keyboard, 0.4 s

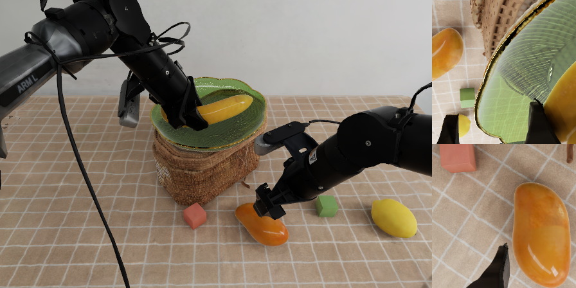R 117 392 290, -28 92 28, 82 8 57, 87. L -33 300 405, 47 86 21, -11 -17 98, 36. Camera 516, 1 67 74, 100 -1 0

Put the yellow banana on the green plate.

R> d1 f5 s6 i1 q3 l1 z6 L> d4 f13 w1 k1 j1 x36
